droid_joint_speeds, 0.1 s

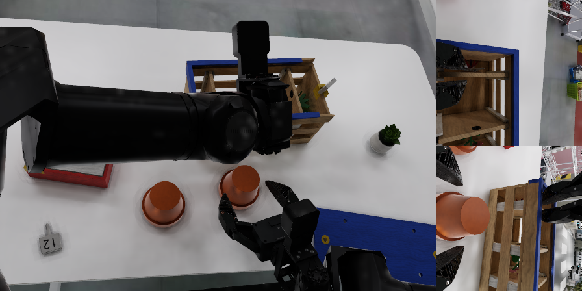R joints -21 -33 78 -111 -45 4 -61, 400 11 45, 88 22 -42, 24 -97 0, 89. L joints -91 31 -112 -107 133 -7 68, 531 62 126, 58 4 -81, 6 -100 -1, 14. Camera 151 209 735, 43 -20 -88, -10 -98 17

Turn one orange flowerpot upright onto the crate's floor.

[-0.01, -0.02, 0.01, -0.01, 0.00, 0.01, 0.02, 0.44, -0.09, 0.05, 0.06, -0.09, 0.06, 0.03, 0.08, 0.83]
